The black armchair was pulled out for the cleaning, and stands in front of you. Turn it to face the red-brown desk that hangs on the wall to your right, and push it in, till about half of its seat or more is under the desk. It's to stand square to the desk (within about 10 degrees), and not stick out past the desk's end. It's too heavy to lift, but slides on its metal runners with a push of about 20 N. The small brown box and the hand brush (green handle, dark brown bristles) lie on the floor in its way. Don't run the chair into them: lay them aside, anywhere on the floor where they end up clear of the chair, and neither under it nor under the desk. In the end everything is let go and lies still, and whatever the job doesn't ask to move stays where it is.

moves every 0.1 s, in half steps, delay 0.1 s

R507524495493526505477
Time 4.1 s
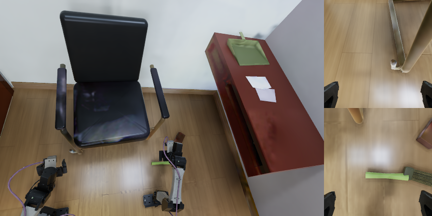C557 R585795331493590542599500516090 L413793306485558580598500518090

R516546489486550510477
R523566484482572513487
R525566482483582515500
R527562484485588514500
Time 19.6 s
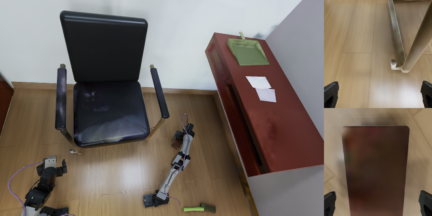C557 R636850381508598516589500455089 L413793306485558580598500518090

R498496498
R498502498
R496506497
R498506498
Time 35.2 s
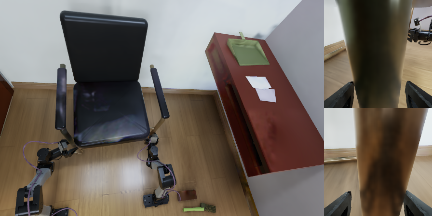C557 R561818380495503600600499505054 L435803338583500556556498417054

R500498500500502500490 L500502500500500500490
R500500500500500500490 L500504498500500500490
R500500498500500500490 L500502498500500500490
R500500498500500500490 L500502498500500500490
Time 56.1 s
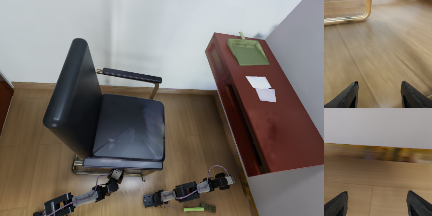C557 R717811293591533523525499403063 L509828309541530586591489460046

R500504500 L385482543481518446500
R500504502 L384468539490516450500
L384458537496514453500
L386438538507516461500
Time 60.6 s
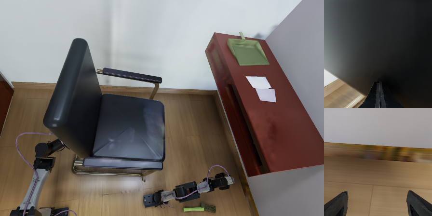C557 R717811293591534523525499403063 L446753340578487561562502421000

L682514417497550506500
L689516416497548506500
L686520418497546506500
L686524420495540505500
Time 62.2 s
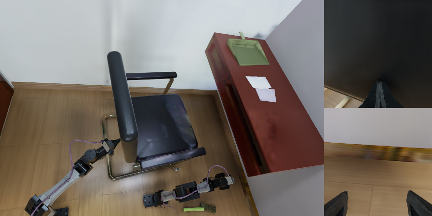C557 R717811293591534523525499403063 L503753334578487562562500422000

L663574473488532512500
L659578474487530514500
L652582475485528514500
L652586479485526514500
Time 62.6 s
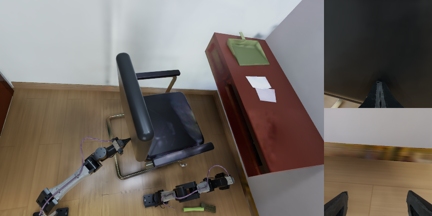C557 R717811293591534523525499403063 L519753336581487557557500418000

L651590483485524516500
L650594487485522516500
L646598490485520516500
L633602492483516515500
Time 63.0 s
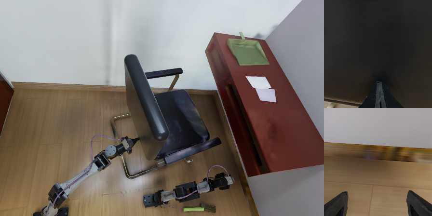C557 R717811293591534523525499403063 L532753338584487553553501415000

L623606494483514517500
L616610497483512517500
L615614501483510519500
L582596510483504515500
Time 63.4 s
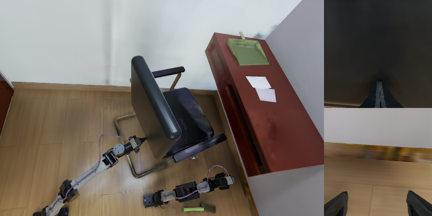C557 R717811293591534523525499403063 L543753340586487550551501414000

L546578518486496512500
L503550531488486508500
L474522544491478505500
L452524518491478505500
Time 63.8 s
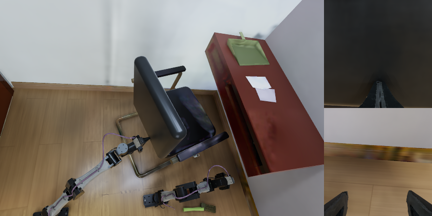C557 R717811293591534523525499403063 L547753340586486549550501413000

L437526487491480505500
L415518453493484503500
L405468425503492492500
L431436440511494484500
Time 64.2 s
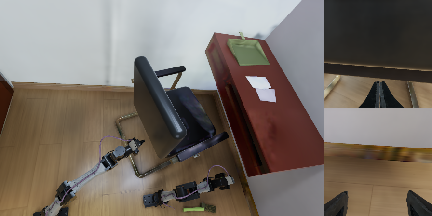C557 R717811293591534523525499403063 L539765337583499556556498417000

L462432463513496482500
L490458488510496488500
hold
L506516501
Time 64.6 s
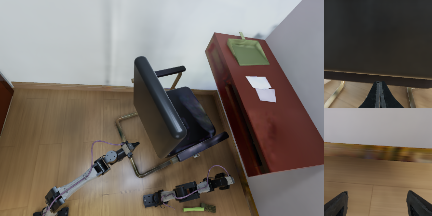C557 R717811293591534523525499403063 L531754331582489557557499418000

L504514501
L504512503
L504508501
L504504499
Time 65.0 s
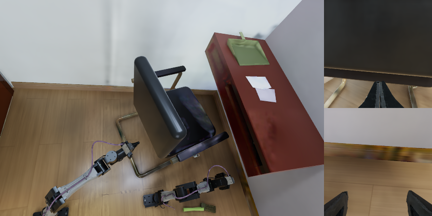C557 R717811293591534523525499403063 L531755332581490558558499419000

L504504499
L504504499
L504504499
L504506501
L504506501
R473514516493506503495 L477510494496496501540
R448530534487512506495 L449514489495492503540
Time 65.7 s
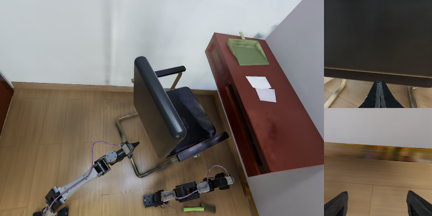C557 R716812294591534523525499403062 L531756332581490558558499419007

R407550555476518510492 L406514480493484505540
R382544563471524505492 L373482470496478499540
R367532555466526498492 L349456466499474496540
R363530540466530494492 L342454473499470494524
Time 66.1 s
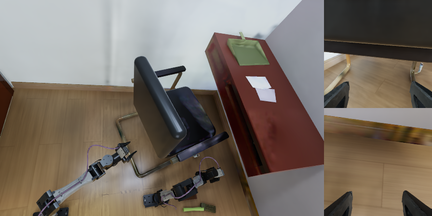C557 R701824307588544517525488404052 L521765327578500563563498422074

R363526530467526488492 L346474478496468497508
R364520526468522484492 L351502481491470503500
R362504527471512477492 L355518482487470506500
R361488531474506473492 L355520482486470508500
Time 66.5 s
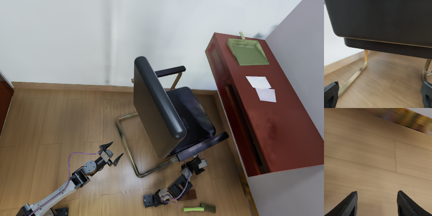C557 R676834318589545507524468408040 L498761323568499573573498432089

R359474533479496468492 L356518476487470506500
R358466535483490467492 L356520474487470506500
R357462533485484467492 L356524474485472506500
R356458534487478467492 L356528474483472507500
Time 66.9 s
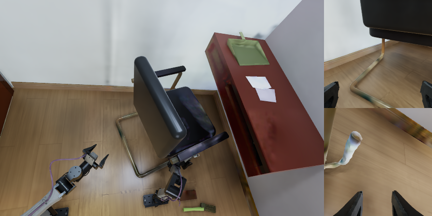C557 R650836329592536513531452418029 L476763319557504582582498443089

R357454533489474468492 L359534472483472507500
R355452530489470470492 L363538469480474509500
R355450530487466469492 L366540467480476509500
R355448530485464471492 L370542466480478509500
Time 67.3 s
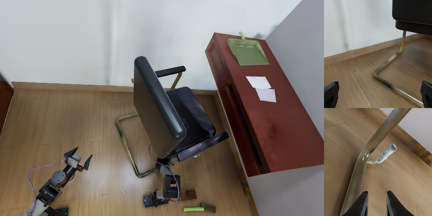C557 R623832339591525534542443430018 L452765315541509591591498459089

R355446528483462471493 L392542466481484507500
R357442533485462471495 L412542467483488507500
R356432538488464474495 L453534476485498506500
R355430540490464476495 L485528483489504504500
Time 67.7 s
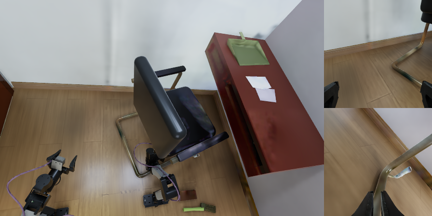C557 R599828346582519554552434445008 L434767312528514595596498472089

R356428538492466478500 L504518489491508503500
R356434534491468480500 L504512490494506501500
R357428533498472486500 L501508492
R359422531504474490500 L499506492
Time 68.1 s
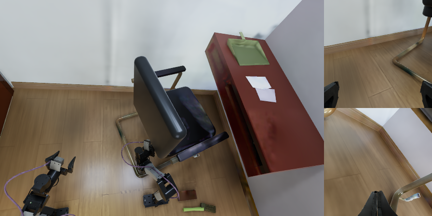C557 R570816355565514574560430461000 L432770311529518594596498471089

R362412527512478500500 L499502494
R366402524519480509500 L499500496
R372388523527484523500
R379380522533488534500
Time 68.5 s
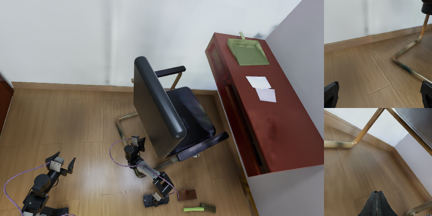C557 R545803361552510585568435466000 L432771310530520593595498470089

R391368522539492545500
R401362524542492554500
R421352525545494558500
R434344527546496563500
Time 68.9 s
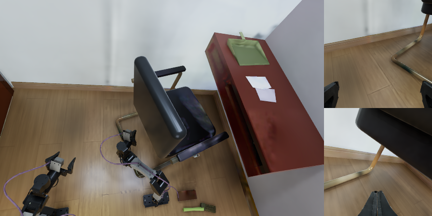C557 R525783366543503590583459462000 L432771310530520593595498470089

R458356529542498554500
R475374528535498546500
R489424516522498528500
R495462507510498514500
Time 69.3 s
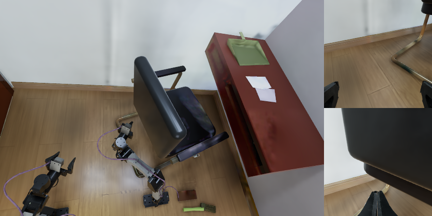C557 R518761371543495590590493457000 L432771310530520593595498470089

R497490504
R497496506
R497496506
R497496506
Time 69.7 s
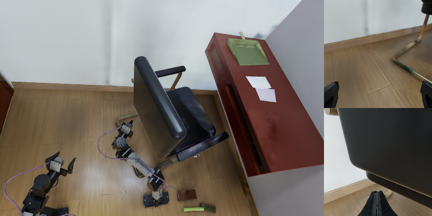C557 R518759371543494590590498457000 L432771310530520593595498470089

R497496506
R497496504
hold
hold
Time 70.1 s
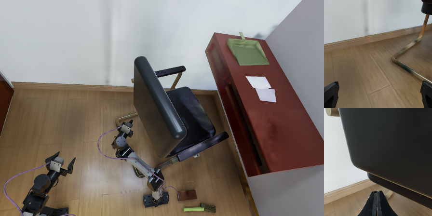C557 R517758371542494591591498458000 L432771310530520593595498470089

hold
hold
hold
hold
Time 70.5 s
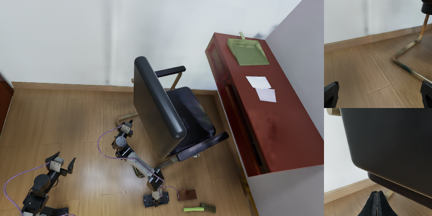C557 R517758372542495591591497458000 L432771310530520593595498470089

hold
R523492510
R545484522
R562478529
R569470526
R598462510503516507500
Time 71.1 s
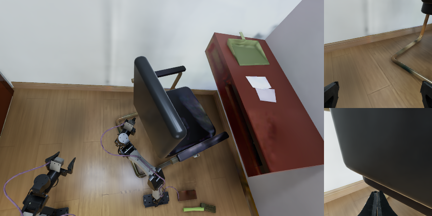C557 R521760376543495590590495457000 L432771310530520593595498470089

R625458495504534511500
R645462482506548513500
R675462475505564517500
R702462483507568517500
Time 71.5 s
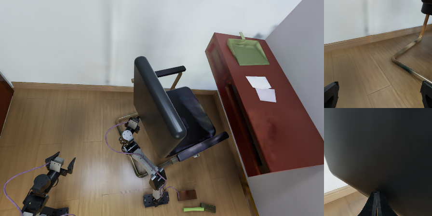C557 R528759380545496589589495455000 L432771310530519593595498470089

R729462492508574515500
R747464501508576515500
R762464510508578514500
R780466513506582513500
